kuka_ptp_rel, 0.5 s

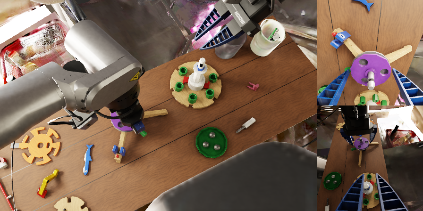R joints -82 -89 73 -77 29 -79 4, 404 -231 359, 3 76 -65, 100 -4 1, 23. L joints -113 35 -94 -85 -69 -71 104, 373 -15 224, 1 -2 -100, 99 11 0, 90. Camera 131 19 878, 32 -16 -93, -45 -89 0

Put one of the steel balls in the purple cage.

R: PTP_REL {A1 0.31, A2 -3.13, A3 0.59, A4 -7.85, A5 2.33, A6 3.98, A7 1.61}
R: GRIP(33.9)
L: PTP_REL {A1 -1.82, A2 1.01, A3 1.22, A4 0.06, A5 1.65, A6 -2.17, A7 0.46}
L: GRIP(91.7)
